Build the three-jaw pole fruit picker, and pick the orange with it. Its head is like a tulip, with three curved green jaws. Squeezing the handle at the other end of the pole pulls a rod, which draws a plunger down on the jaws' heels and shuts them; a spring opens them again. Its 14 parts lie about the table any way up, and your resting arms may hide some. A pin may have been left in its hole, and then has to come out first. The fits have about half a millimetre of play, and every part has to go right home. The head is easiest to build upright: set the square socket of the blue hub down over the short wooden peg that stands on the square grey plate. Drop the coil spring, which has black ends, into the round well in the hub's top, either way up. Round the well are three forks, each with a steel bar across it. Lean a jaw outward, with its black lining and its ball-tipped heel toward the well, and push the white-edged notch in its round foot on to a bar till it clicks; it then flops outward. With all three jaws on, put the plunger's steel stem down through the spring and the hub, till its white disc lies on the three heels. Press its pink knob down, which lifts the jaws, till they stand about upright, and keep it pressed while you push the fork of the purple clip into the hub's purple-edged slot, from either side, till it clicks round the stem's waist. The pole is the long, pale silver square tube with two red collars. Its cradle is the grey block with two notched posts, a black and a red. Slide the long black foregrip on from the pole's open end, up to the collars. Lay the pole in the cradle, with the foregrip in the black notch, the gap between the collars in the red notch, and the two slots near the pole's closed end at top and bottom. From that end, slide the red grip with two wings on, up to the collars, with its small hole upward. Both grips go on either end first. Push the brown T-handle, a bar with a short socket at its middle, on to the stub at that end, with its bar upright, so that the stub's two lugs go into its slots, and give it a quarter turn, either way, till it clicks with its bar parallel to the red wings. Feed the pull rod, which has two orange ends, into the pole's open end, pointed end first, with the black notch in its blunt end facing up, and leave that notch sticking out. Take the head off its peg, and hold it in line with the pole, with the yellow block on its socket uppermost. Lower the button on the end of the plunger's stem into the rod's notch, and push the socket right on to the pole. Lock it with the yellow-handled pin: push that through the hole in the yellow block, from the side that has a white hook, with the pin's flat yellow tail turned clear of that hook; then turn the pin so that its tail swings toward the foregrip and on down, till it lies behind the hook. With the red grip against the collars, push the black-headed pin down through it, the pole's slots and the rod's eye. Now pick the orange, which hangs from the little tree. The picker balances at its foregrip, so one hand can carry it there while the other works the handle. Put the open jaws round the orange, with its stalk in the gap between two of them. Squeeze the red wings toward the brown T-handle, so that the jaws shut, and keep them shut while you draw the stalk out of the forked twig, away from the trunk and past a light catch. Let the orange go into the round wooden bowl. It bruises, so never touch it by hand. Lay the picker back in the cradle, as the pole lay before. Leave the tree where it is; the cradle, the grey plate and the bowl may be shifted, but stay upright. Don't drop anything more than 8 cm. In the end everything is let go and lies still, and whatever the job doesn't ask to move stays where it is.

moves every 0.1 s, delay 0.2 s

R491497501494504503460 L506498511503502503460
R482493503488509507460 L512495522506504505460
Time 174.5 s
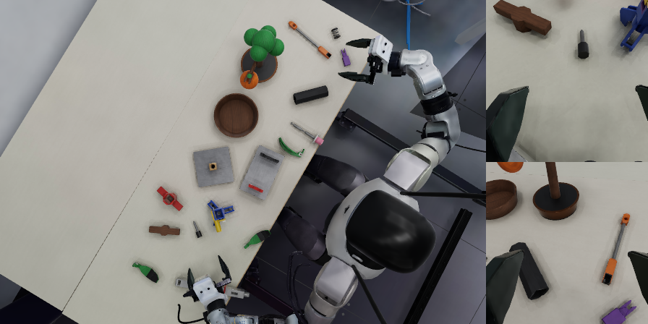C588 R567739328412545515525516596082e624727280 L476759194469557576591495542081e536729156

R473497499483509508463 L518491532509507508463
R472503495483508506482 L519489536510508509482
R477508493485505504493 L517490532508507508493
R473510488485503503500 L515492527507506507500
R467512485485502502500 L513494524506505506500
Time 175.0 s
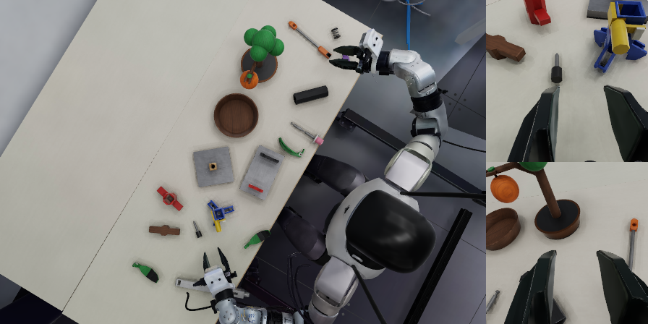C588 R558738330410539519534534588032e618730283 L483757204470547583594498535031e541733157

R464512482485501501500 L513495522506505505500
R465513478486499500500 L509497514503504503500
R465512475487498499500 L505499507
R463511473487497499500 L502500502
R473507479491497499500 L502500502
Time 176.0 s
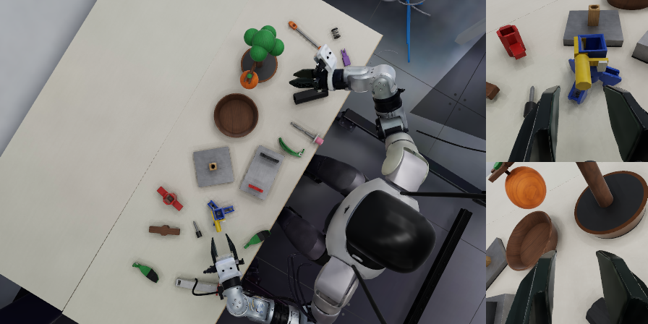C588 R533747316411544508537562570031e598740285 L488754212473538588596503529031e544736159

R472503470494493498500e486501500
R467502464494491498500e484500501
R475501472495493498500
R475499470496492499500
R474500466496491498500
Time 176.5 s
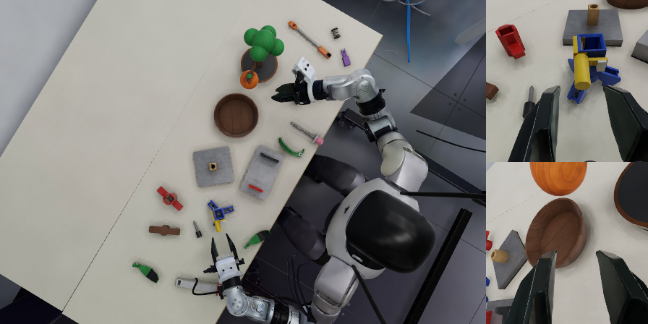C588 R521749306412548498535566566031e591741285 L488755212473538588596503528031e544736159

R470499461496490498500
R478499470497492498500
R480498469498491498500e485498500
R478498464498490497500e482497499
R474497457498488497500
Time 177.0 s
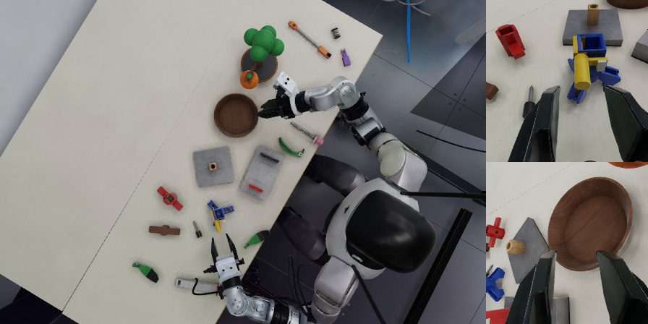C588 R512750296415551488532569565031e583742283 L488755212473538588596503528031e544736159

R480497466499490498500
R483498466500490498500
R482497462501488497500
R479496455501486497500
R485496466502489498500
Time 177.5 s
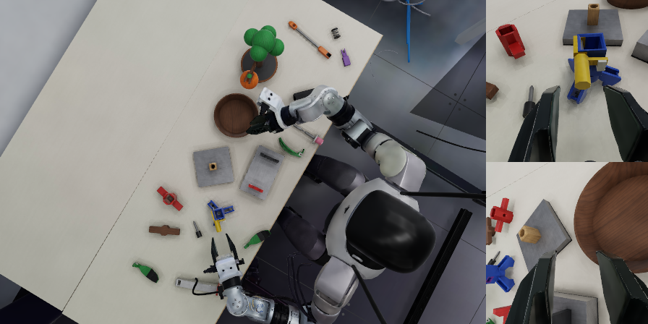C588 R504751283420556478529568567031e576741282 L488755212473538588596503528031e544736159

R487498464503489497500
R486498460505487497500
R484497453505485497500
R490498467505489497500
R492500467507488497500
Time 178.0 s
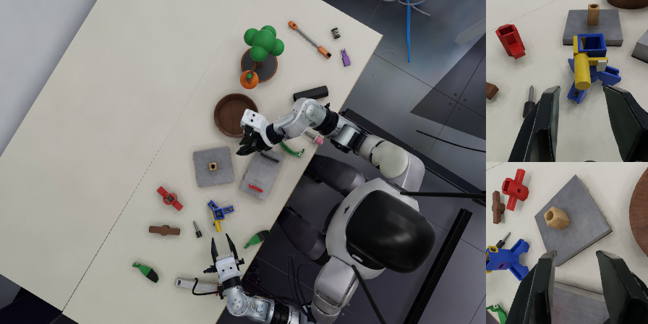C588 R497751268427561468522565573031e567739279 L488755212473538588596503528031e544736159

R492500461509486497500
R492499460509485498500
R494502459512484497500
R496504458514483497500
R497502468511487498500
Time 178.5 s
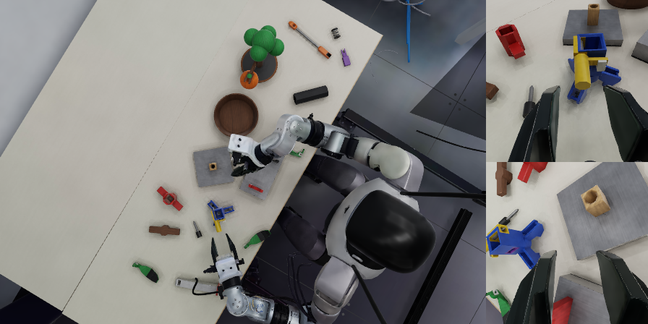C588 R494752255437568463513556582031e560736275 L488755212473538588596503528031e544736159

R499504472513487499500
R500504470515485500500
R500506466519483500500
R501508469520483501500
R501505479514488501500
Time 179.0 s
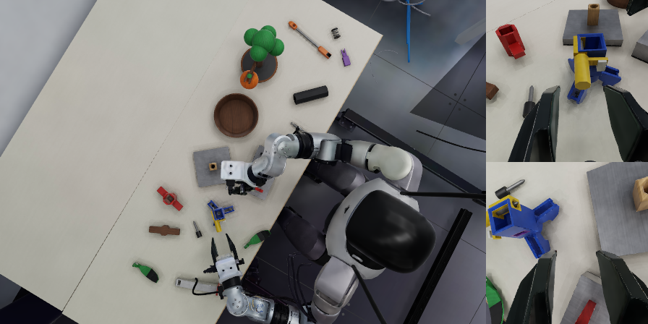C588 R493755242447578466500540592031e553732270 L488755212473538588596503528031e544736159

R501506484514490502500
R501506484514490502500
R500504483514489503500e492490493
R499504487512491503500e493491496
R500505488509492503500
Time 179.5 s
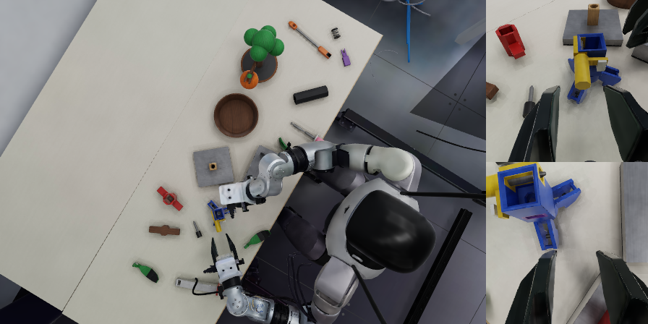C588 R494760235452584475485520597031e550729265 L488755212473538588596503528031e544736159

R500505488507493502500
R499502489507494503500
R499502490507494503500
R499502490507494503500
R499501491506495503500
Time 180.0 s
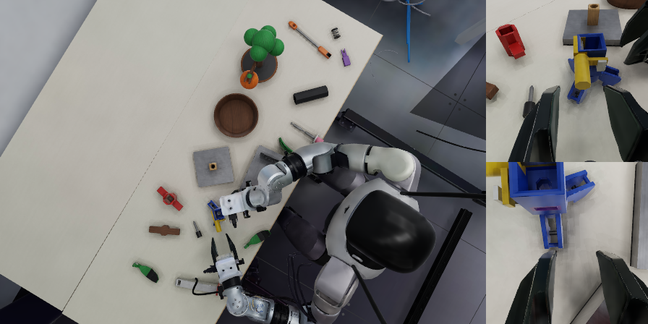C588 R494764232453586482478509597031e548727264 L488755212473538588596503528031e544736159

R498498494504496503500
R498496494503497503500
R498495494502497502500
R498495495501497502500
R498495495501497502500
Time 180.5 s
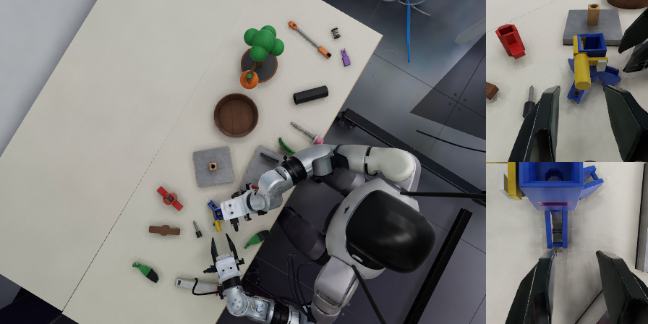C588 R494766231453587485476504597031e548727263 L488755212473538588596503528031e544736159

R498494495501497502500
R498495496
R499497496
R500499498
hold
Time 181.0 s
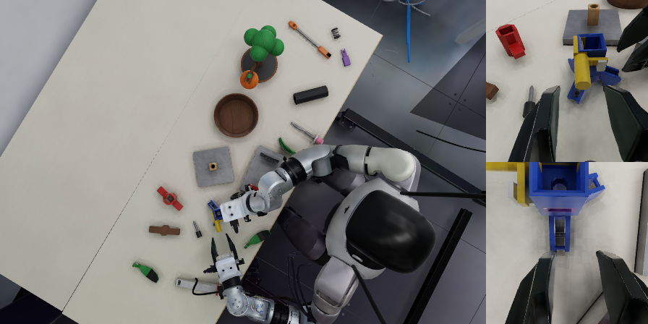C588 R494765230452586485474502597031e548726262 L488755212473538588596503528031e544736159

hold
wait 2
R499501496500500501500 L499502505501500501500
R499503491499499502500 L497504511
R496507492 L496506514501499502500
R495511495 L497507512
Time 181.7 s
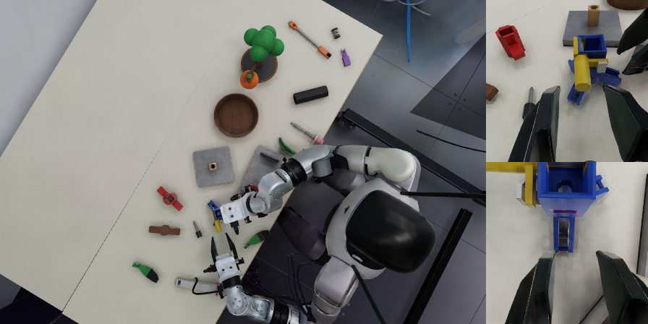C588 R494764229451586484473502596031e548726262 L487755213472537589596503529031e544736159

R495512498 L498506510
R496508500 L499504506
R497507500 L500502503
R496507500
R495508499
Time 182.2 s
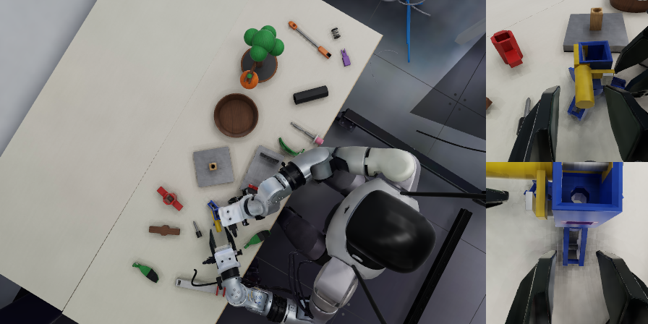C588 R492768227450585483472503596031e547726260 L486757218471536589595504529031e542738162

R495508499
R497507500
R499505501
R499502501
R500501500500501500476
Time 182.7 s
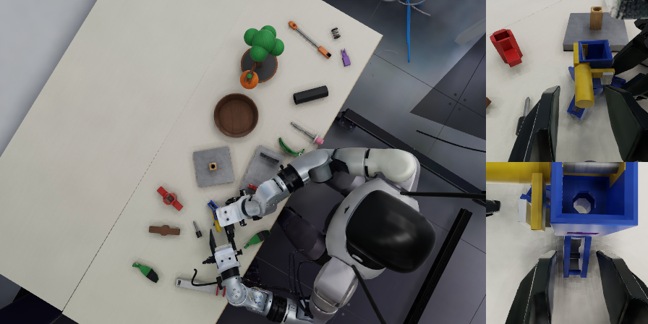C588 R490770227450585483472503596031e547725259 L486757218471537588595504529031e542738162

R500502501500501500476
R500501501500501500487
R500501500500500500491
R501501500500500500491
R501501500500500499491
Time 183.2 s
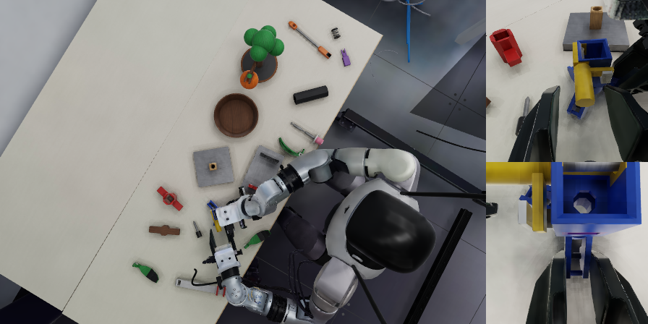C588 R490770227450585483472503596016e547725259 L486757218471537588595504529031e542738162

hold
hold
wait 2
L499501502499499500500
L499501504499498500500
L499501504
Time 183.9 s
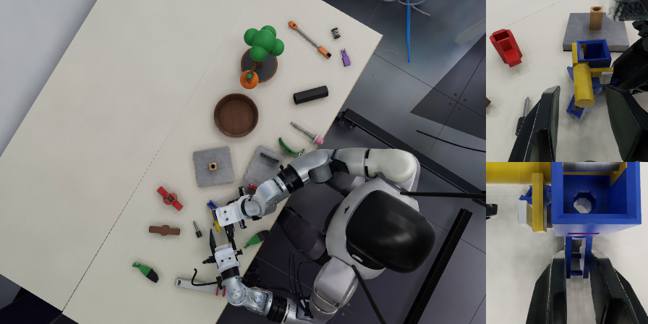C588 R490770227450585483472503596016e547725258 L486757218471537588595504530031e542739162

L500501502
L500501501500500500475
L500500500500500500475
L500500500500500500487
L500500500500500500493
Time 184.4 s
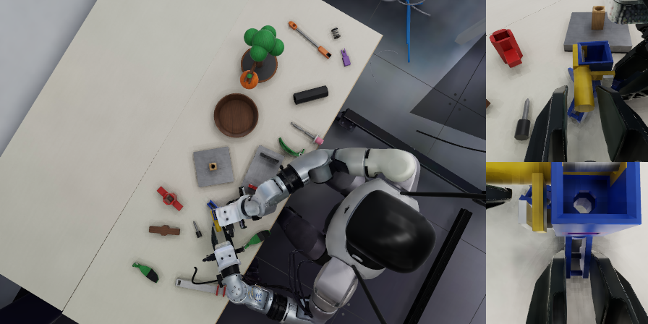C588 R490770227450585483472503596016e547725258 L486757219470537588595504531016e542739162

L500500500500500500493
L500500500500500500493
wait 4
L500500500502500492490
L500500500505500484490
L501500499507500478490
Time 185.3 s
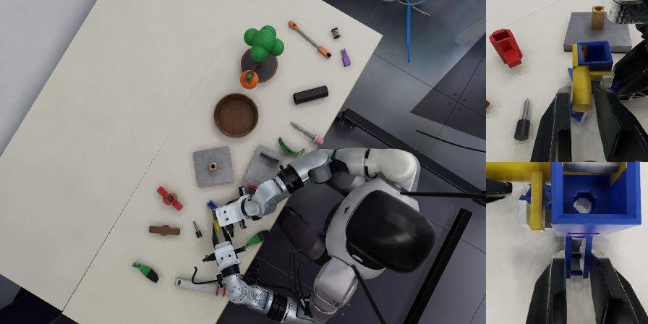C588 R490770227450585483472503596016e547725258 L486757219470538588595504531014e542739162

L501500499508500477490
L501500499508500476490
L501500499508500476490
L501500499508499476490
L501500499508499477490
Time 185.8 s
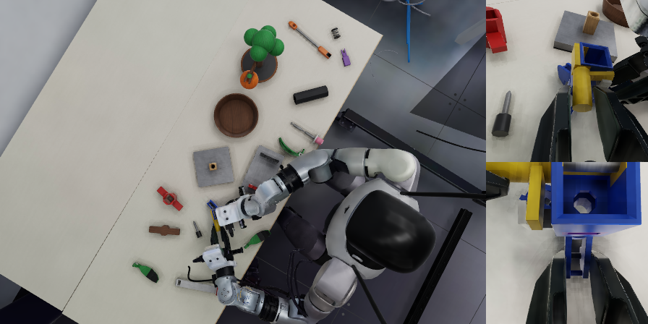C588 R490770227450585484473503596016e547725259 L486756219482537591592473529014e536737163

L501500499508500477490
L501500499507500477490
L501500499507500476490
L501500499508500476490
L501500496506500484490
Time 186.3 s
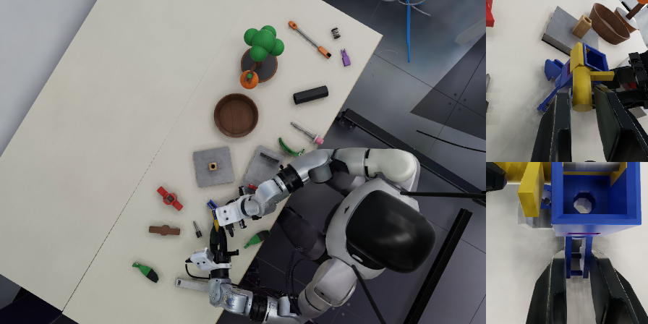C588 R490770227450585484473503596016e547725258 L485755219494531595575438524014e530736165

L502500493503500492490
L502499492
L502499491
L503499491
L502500491
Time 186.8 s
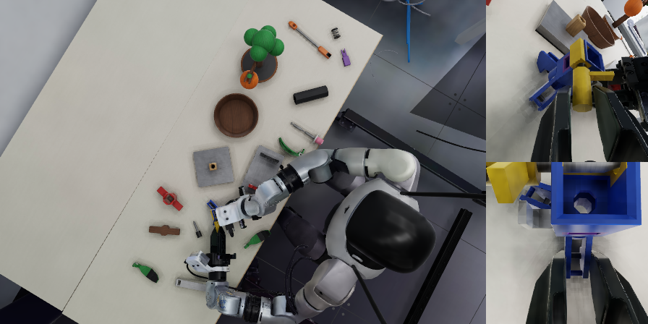C588 R490770227450585484473503596016e547725258 L485755218498527596566428521014e527734166

L501500494
L500499496
L500499497
L500499498
L500499498
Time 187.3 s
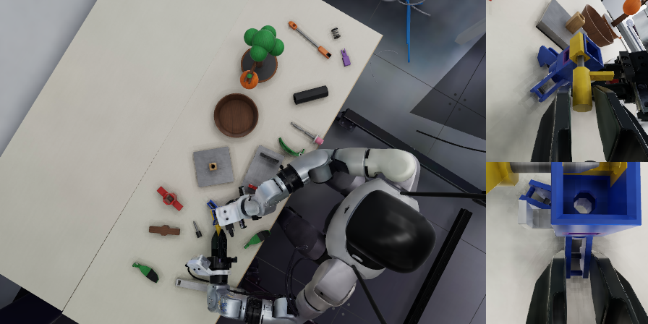C588 R490770227450585484473503596016e547725258 L486755216498527596566428521013e528734164

L500499498
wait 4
L501500494
L503500487
L504500484
L505500483
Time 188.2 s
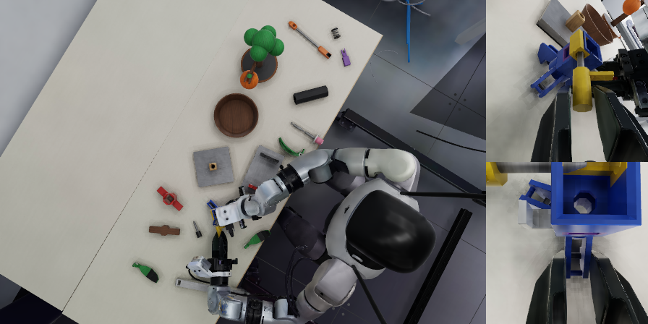C588 R490770227450585484473503596016e547725258 L487755214499527596565427521013e529733163

L500497477496496506490
L495494470491492510490
R499487502 L491492466488489513490e518484481
R499473503 L488490464488488515490e518485482
R496463511494498502490 L488492467490489514490
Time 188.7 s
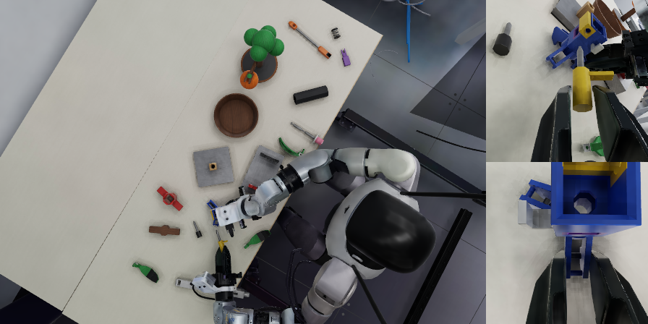C588 R490770227451586484472502596016e547725259 L488756203491534594566432531013e534731158

R492458517488496505490 L488494470491490514490
R492464518487495505490 L491496475492491511490
R495463514484493506490 L492499471490490511490
R496462516482492506490 L491500467488489512490
R496468514486494506490 L492501474490492510490
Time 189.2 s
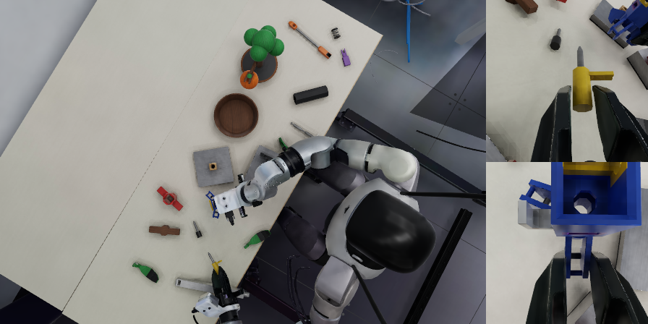C588 R490759234452584473468511594016e547722268 L484754190470544585570450550013e541726153

R498469513485494506490 L492501472490491511490
R500467515482492506490 L492504466488490512490
R500465526481493508490 L492506459486487513490
R502466524480492508490 L490507457485487514490
R505469519480491509490 L491509456485486514490
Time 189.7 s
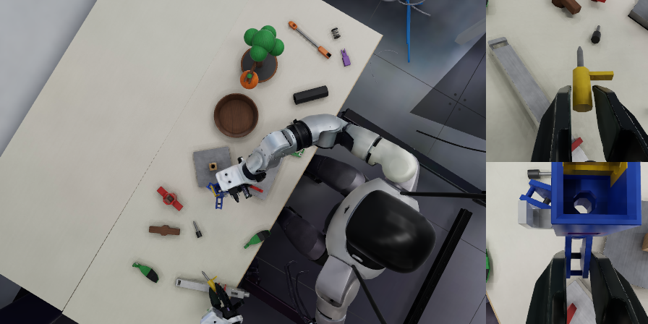C588 R492749243454573450458532585016e551719281 L481756178452550572568469566013e547726152

R507474520480491508490 L491510455485486514490
R509478522481492508490 L492513455485486513490
R509480520482492508490 L493513457485487512490
R505484515487495507490 L496510470489491508490
R506487513489496507490 L498514479492494505490
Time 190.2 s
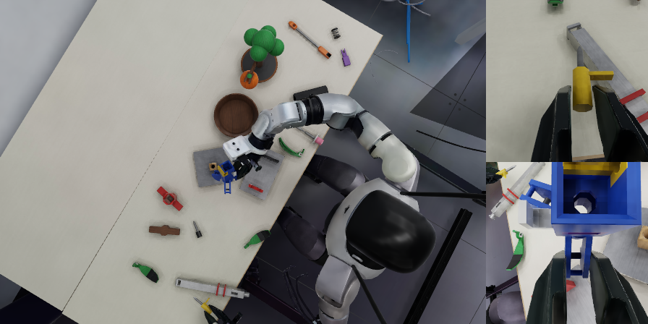C588 R497741253458552425446552566016e559717291 L477761161430550551557496582013e551729153

R507489514489496507490 L499518485495496503490
R508490516489496507490 L501521487495497503490
R503489512493498506490 L503517491496498501490
R503492510494499506490 L504510494
R504494508495499505490 L503505497
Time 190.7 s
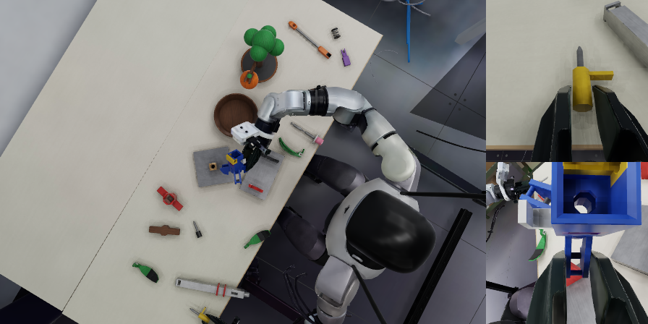C588 R503739258463534414439561550016e564719294 L474768153421547540549508587013e549733155

R504495509495499505490 L503504498
R503494509496499505490 L503504499
R503495509496499505490 L503504499
R503495509496500505490 L502502499
R503495508497500505490 L502501499
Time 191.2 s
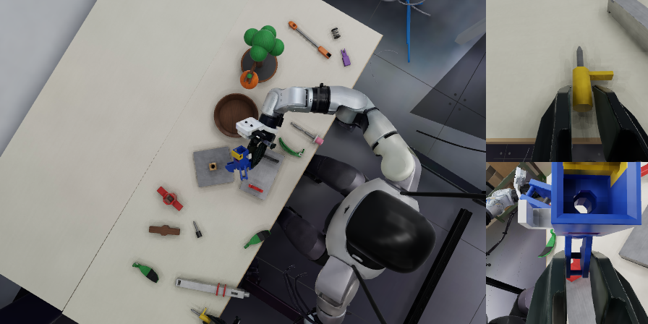C588 R506740259465527410436564544016e566720294 L475769153421548539549509587013e549733156

R501494507498500505490 L501501499
R498493506499501505490
R496493506500501504490
R496493505501501503490
R496493505501501503490
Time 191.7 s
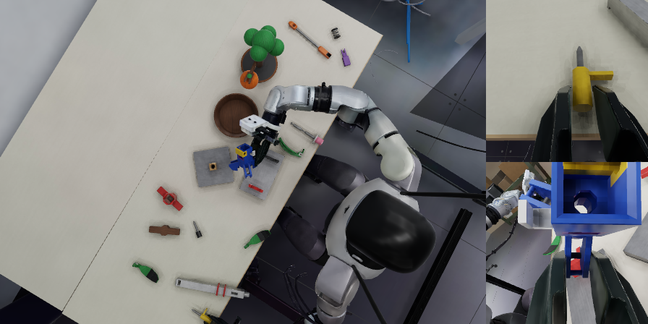C588 R508741260466522409435564540016e567721294 L475769152422548539549510587013e549733156

R496492504501501504490
R497494504500501504490
R497495503
R499497502
hold
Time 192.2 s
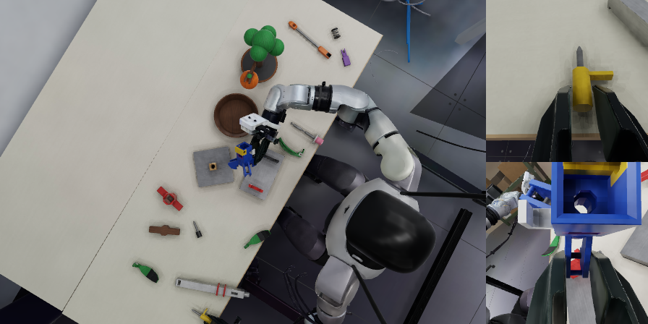C588 R507740261465522409433563540016e567721295 L475769152422548539549510587013e549733156

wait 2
L500502501
L500504501
L500506500
L501507499
L501507500
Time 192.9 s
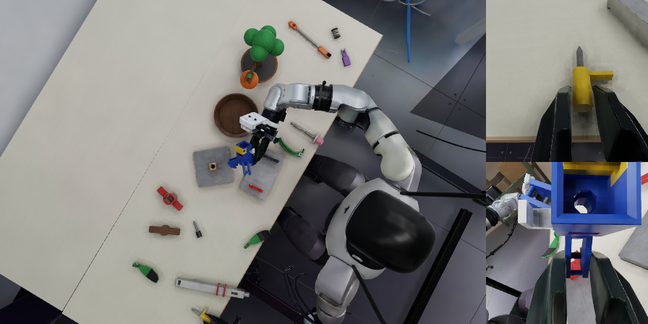C588 R507739261465521409433562541016e567721295 L475770153422548539549510587013e549733156

L501506501
L501505501
L502505500
L503504500
L503504500
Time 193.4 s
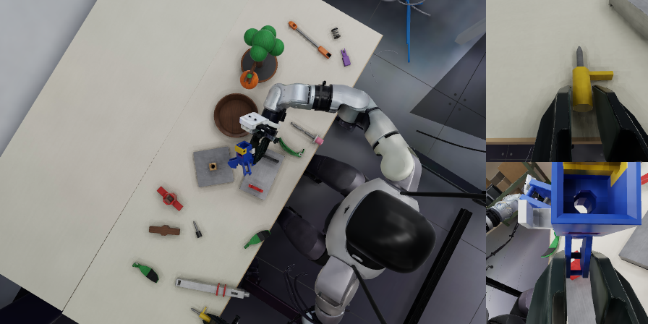C588 R507739261465521409433562541016e567721295 L474771153421547539549511587013e548734157

L500500500500500500490
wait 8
L500500500500500500514
L500500500500500500510
L500500500500500500507
hold
hold
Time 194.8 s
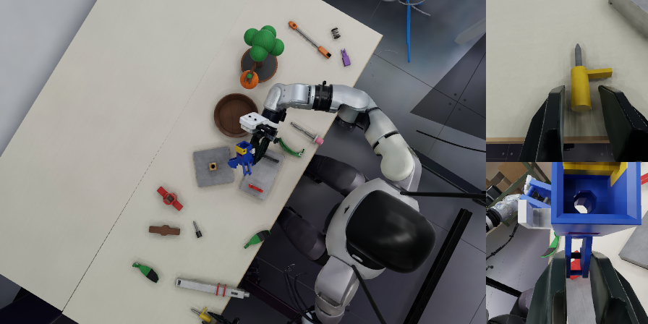C588 R507739261465521409433562541016e567721295 L475771153421548539549511586023e548734157

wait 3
L511492497
L522484494500501501500
L519478503496508505517
L509476513493515508517
L504479521490518510510
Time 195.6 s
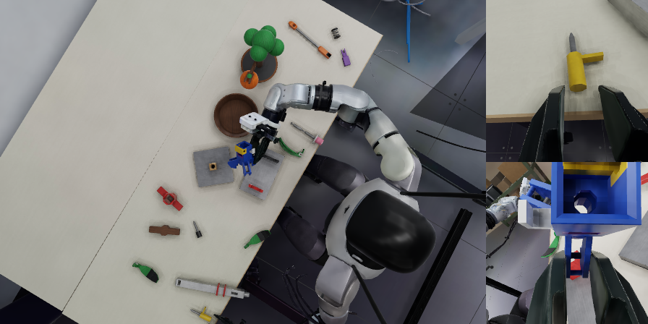C588 R507739261465521409433562541016e567721295 L481769151422549540551512585030e553733155

L505483522489519510500
L504484524489519511500
L506487524489519511500
L506487524488518512500
L506488524489518512500
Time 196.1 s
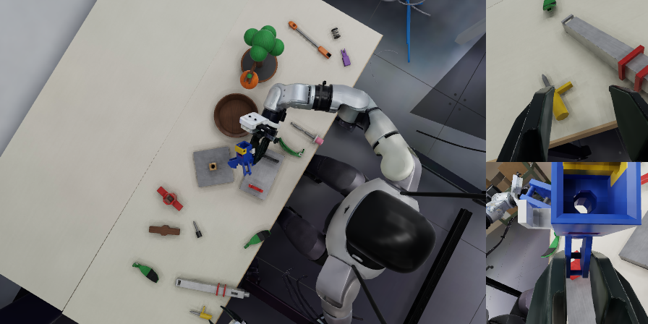C588 R507739261465521409433562541016e567721295 L483762159427544553567530568040e556731155

L506488524489518512500
L506488523489517513500
L506487524489517514500
L506488523490517514500
L506489523490516514500
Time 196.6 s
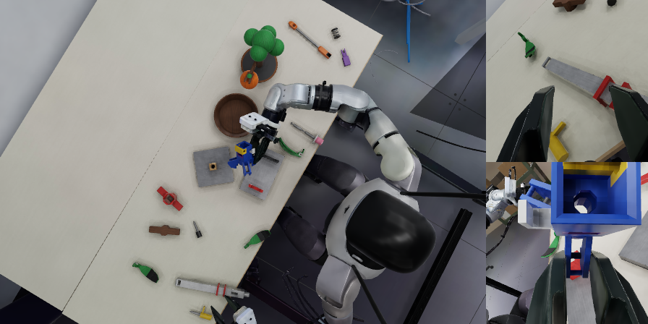C588 R507739261465521409433562541016e567721295 L486758169435541564574552542040e556731155

L506489523490516515500
L506488523490516516500
L505488522491516516500
L505488522491515516500
L505489522491515516500
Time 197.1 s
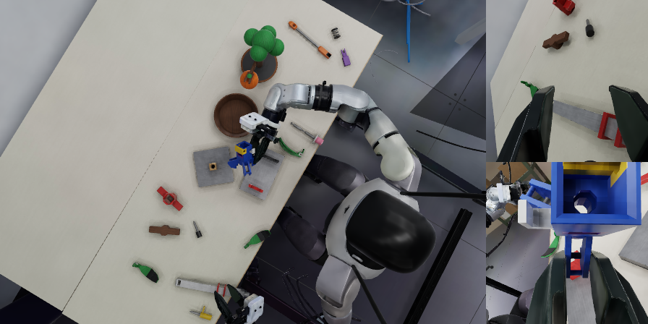C588 R507739261465521409433562541016e567721295 L489754179445537574567573513040e555732155

L503492514494510511500
L503493512495509510500
L503492512495508510500
L503492513495509511500
L502494508496506508500
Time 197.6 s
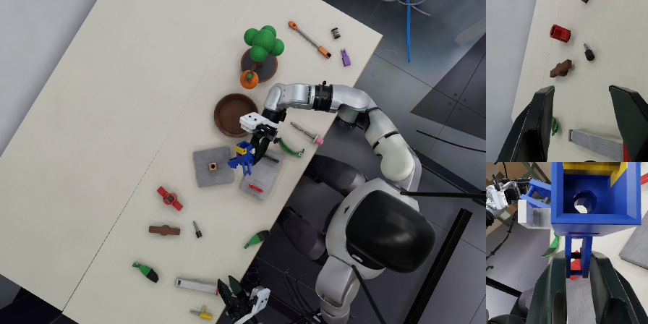C588 R507739261465521409433562541016e567721295 L491751185451536579555583496040e553733156

L502496506497505506500
L501495506497504506500
L501494508498505507500
L501494508498505507500
L502495508497505507500
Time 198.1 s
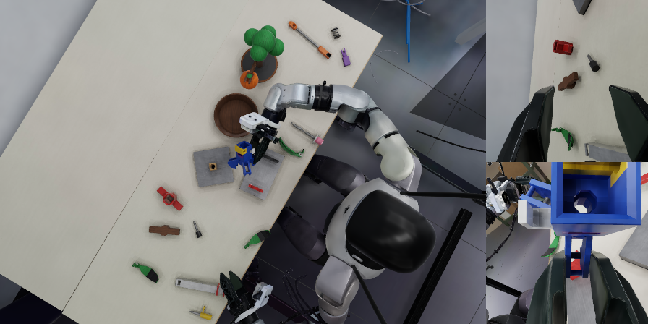C588 R507739261465521409433562541016e567721295 L491750189455536582545588487040e552734157

L501496507498504506500
L500497504499503504500
L500498501
hold
hold
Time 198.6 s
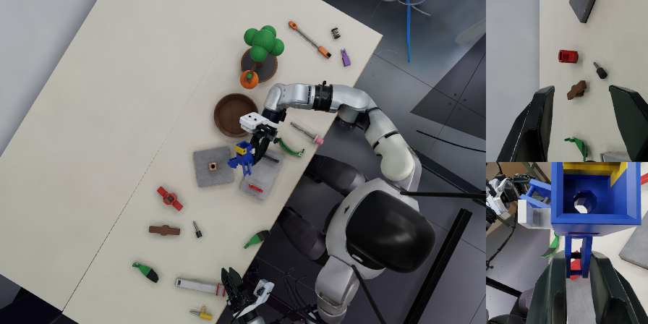C588 R507739261465521409433562541016e567721295 L492749191457535584537591481040e551735158

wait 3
L501496508497505506500
L503492516495510512500
L505492521492513516500
L507492522491514517500
L507493522491514517500
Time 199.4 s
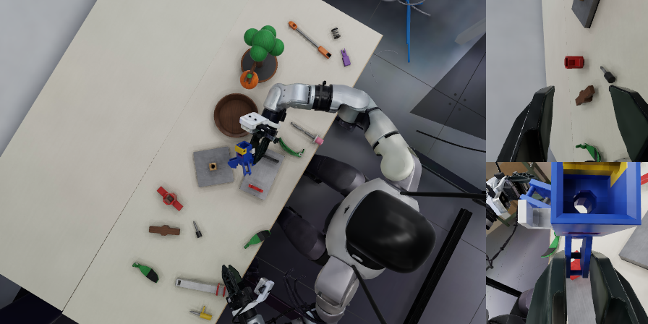C588 R507739261465521409433562541016e567721295 L492747194460533586528593476040e549736158

L507494522491514517500
L507495522491513517500
L507495522491513517500
L507495522491513517500
L506495522491514517500
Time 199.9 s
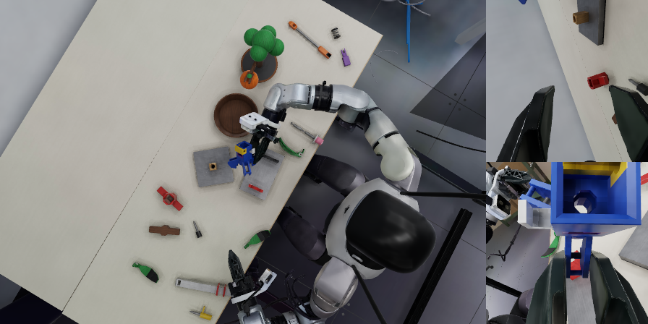C588 R507739261465521409433562541016e567721295 L494743203469534589495593463040e543739162

L507496523490514517500
L507497523490514517500
L507497524490513517500
L506497523490513517500
L506496524491513517500
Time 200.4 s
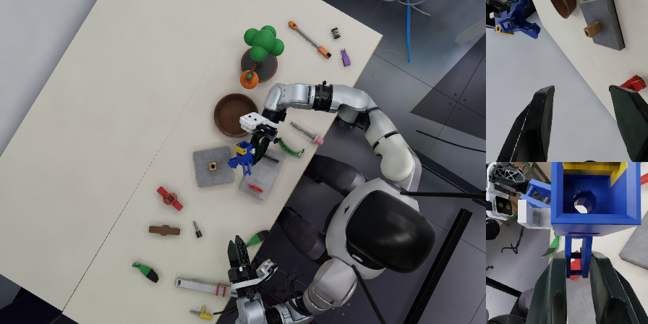C588 R507739261465521409433562541016e567721295 L495739212477537590463582457040e537739165

L506497524490513517500
L507497525491513518500
L507497524490512518500
L506498524490511518500
L505496524491511518500
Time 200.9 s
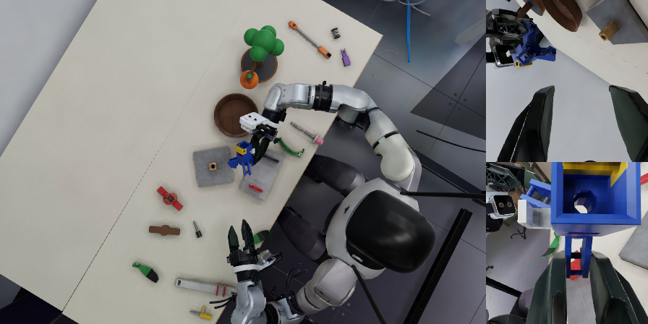C588 R507739261465521409433562541016e567721295 L497736222484543589435563457040e530737166

L504496525491511517500
L505498524490511518500e479485505
L505498525490511518500e480482503
L503497525490509518500
L504495527491509518500
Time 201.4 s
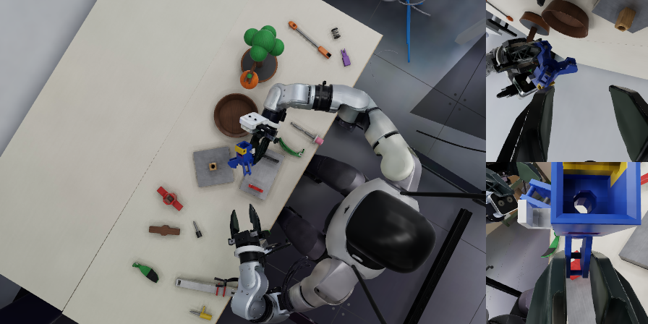C588 R507739261465521409433562541016e567721295 L498732232486551585413535464040e521732170

L504496526491509518500
L504497524492508517500
L502499521492506514500e484473507
L501500517493505512500e487473503
L500500511497502507500
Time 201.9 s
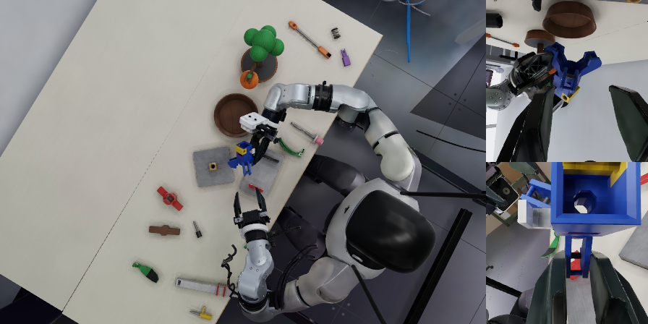C588 R507739261465521409433562541016e567721295 L501729243484558580403505476040e511723174

L500499511499502505500
L498497510499501506500
L497496511498501508500
L498497510498501507500e493486507
L498497511498502507500e493486507
